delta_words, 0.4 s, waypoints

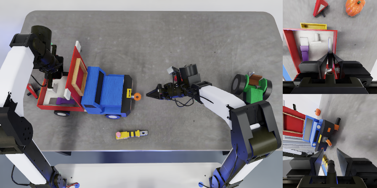R 44 750 328, -86 51 5, 50 81 31, 40. L -317 696 399, 1 98 17, 1 -17 98, 17. Camera 835, 1 91 41, 100 -1 0

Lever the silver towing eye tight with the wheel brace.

R left 11 up 82 near 53 tipnear 21 cw 4 tipleft 10 close 1 L right 2 up 31 near 130 tipaway 6 cw 15 tipright 13 close 17
